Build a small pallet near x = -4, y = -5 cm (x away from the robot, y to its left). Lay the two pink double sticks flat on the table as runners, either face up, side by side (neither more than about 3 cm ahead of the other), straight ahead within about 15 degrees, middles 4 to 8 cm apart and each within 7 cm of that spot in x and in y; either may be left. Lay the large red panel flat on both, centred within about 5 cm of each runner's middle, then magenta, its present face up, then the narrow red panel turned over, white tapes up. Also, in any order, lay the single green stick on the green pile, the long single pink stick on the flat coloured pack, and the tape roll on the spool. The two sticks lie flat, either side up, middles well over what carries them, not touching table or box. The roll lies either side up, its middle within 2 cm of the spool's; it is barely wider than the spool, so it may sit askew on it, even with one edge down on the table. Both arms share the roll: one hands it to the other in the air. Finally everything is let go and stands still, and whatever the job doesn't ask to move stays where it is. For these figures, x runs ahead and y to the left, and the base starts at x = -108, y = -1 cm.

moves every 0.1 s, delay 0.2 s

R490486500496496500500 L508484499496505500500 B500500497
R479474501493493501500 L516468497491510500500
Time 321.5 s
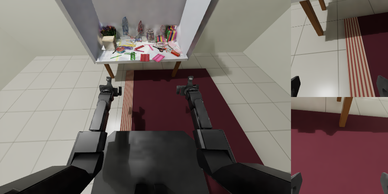C560 R572630351512553584599484495099e574606233 L431629350490552585599516501099e424606233

R472453506495490501500 L521443501493514500500
R466444509495488501500 L521433505494515501500
R465443508495488500500 L523434504494516501500
R465446507495488501500 L525438501493516501500
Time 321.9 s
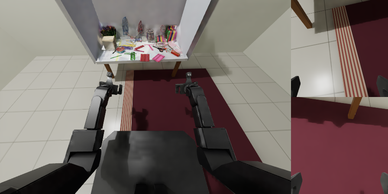C560 R564623349504565576599486507099e575605237 L437620348502566575598513486099e421604237

R465448506494488501500 L523440500493515502500
R466448506493489501500 L523441500493515501500
R464448506494488501500 L523442500492516501500
R462448506494488502500 L522444500491515501500e431431556
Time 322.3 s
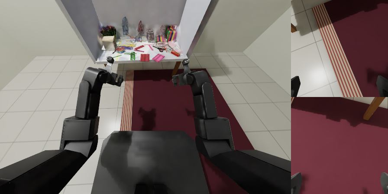C560 R554607350494574567597488521099e575603247 L445602347516576563594508467099e416600249

R460450504493487502500 L516448500492514504500e418408555
R460451505493487502500e582413570 L506456497493514510500
R488467502495490491500e572419554 L507475497496509505500
R496479502497494493500 L507494498500504503500e487472510
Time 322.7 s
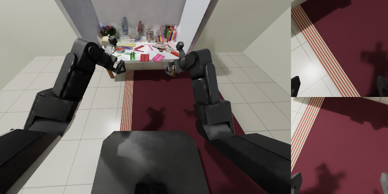C560 R535586351475581553592502539099e579592268 L455578346530585544584498446099e396576271

R485492498497495499500 L503508495e487481501
R487498497497496500500e505481513 L498503496500502503500
R491492500498497500500e508478513 L498496499
R498491503 L502498498e491483502
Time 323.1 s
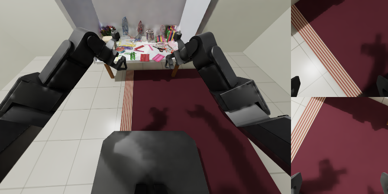C560 R532578351477585547589499546099e596572281 L458575346530587540581499442099e389562277

R497494501499499499500 Le488477503
R494496500498498500500e507480510 L495500499
R494495501e510475511 L498501500
R503496503500499497500 L502501499e494485502
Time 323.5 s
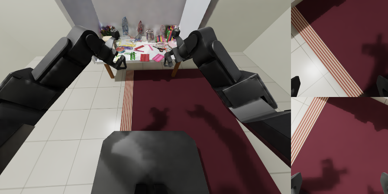C560 R530575351475586545588500548099e598566284 L458573346530586541580500441099e386557278

R503500501 L502502499e493485502
R499502499 L498500499
hold
hold
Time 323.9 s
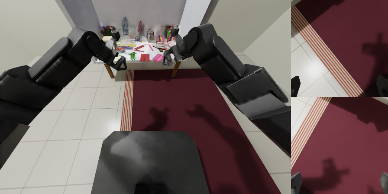C560 R529574352475586544587500549099e600561287 L458574345530587540580500440099e385554278

hold
hold
hold
hold
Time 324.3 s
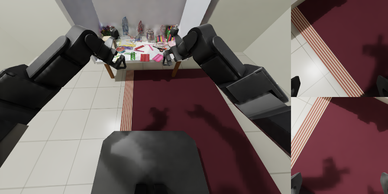C560 R529574352475586544587500550099e600561287 L458573346530586541581500441099e384553278

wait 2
B505500501
B510500501
B515500502
B519501501
B520501501
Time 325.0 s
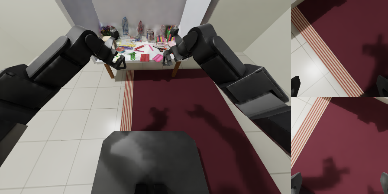C560 R529574352475587544587500550099e600561287 L458574346530586541581500441099e384553279

B521501501
B521501502
B521501502
B521502502
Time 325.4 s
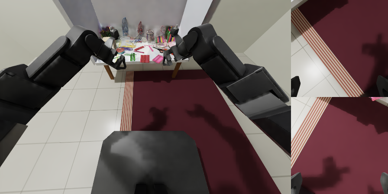C559 R536572352475587543586500550099e607559288 L465572346530586541581500441099e392551278

B521502501
B521502502
B521502502
B521502502
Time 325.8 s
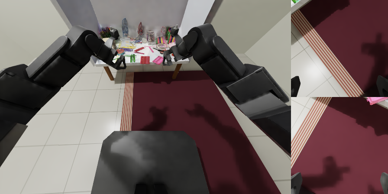C559 R537575353474587543586500551099e609562290 L466575346529586542582500442099e393554278

B521502502
B521502501
B521502501
B521502502
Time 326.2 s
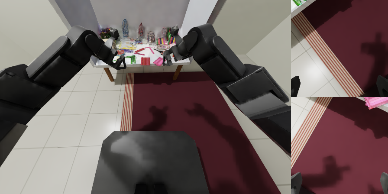C560 R531571347474587543586500551099e602558284 L459571340529586541582500442099e387550272

B521502502
B520502502
B520502502
B520502502
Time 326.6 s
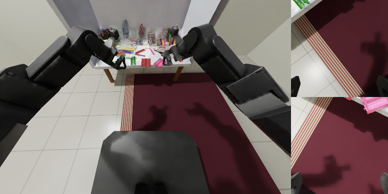C559 R535573351475587543586500551099e607560288 L464573345529586541581500442099e391552276

B521501502
B521501502
B521501502
B521502501
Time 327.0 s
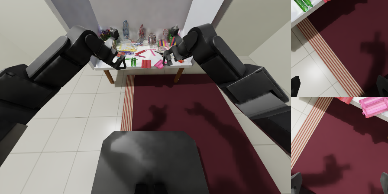C559 R531570353475587543586500550099e602556289 L460569347530586541581500441099e387549279

B521502501
B521502502
B521502502
B521502502
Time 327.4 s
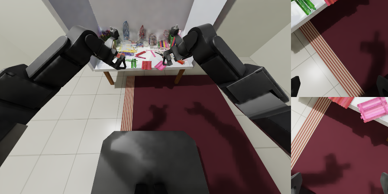C559 R537578353474587543586500551099e609565289 L466578345529586542582500442099e394557276

B521502502
B521502502
B521502502
B521502502
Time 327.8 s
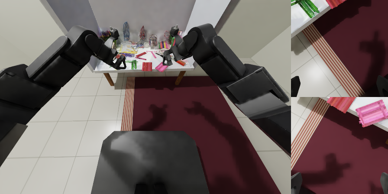C559 R536574352475587543586500551099e607561288 L464574345530586541581500442099e391553277

B521502501
B521502501
B521502502
B521502502
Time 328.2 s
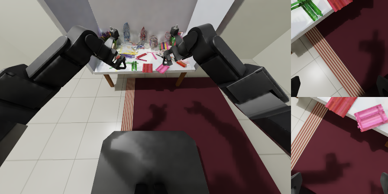C559 R534573355475587543587500550099e605559291 L463572349530586541581500441099e390552281

B521502502
B521502502
B521502502
B521501502
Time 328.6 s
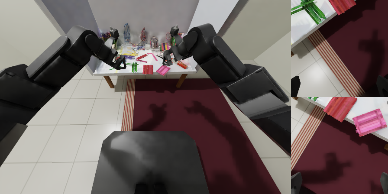C559 R536572351475587543587500550099e606559287 L464572345530586541581500441099e391551278

B521501502
B521501502
B521502501
B521502501
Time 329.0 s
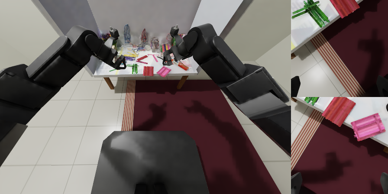C559 R536572348474587543586500551099e608559284 L465572341529586541582500442099e392551272

B521502502
B521502502
B520502502
B520502502
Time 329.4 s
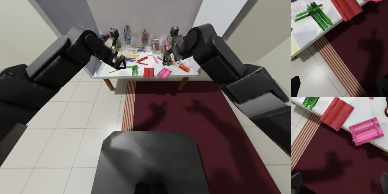C560 R536574351476587544587500549099e606561286 L465574346530586541580500440099e391553279

B520502502
B521502502
B521502502
B521502502
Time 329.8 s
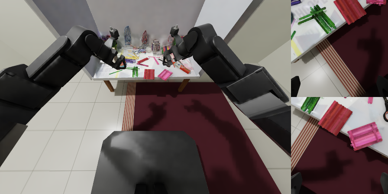C560 R539573350475587544587500550099e609560286 L467573344530586541581500441099e394552277

B521502502
B521502501
B521502501
B521502502
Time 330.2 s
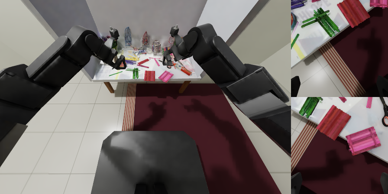C560 R533577348475587543586500550099e604563284 L462576342530586541581500441099e388556274

B521501502
B521501502
B521501502
B521502502
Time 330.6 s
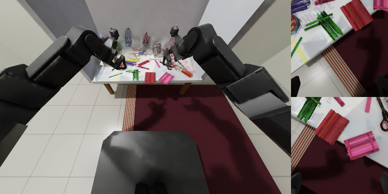C559 R537568352475587543586500551099e608555288 L466568345529586541581500442099e393547277

B521502502
B521502502
B521502502
B521502502
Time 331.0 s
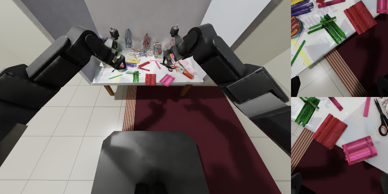C559 R538576348475587544587500550099e609563283 L467576342530586541581500441099e393555274

B521502501
B521502501
B521502502
B521502502
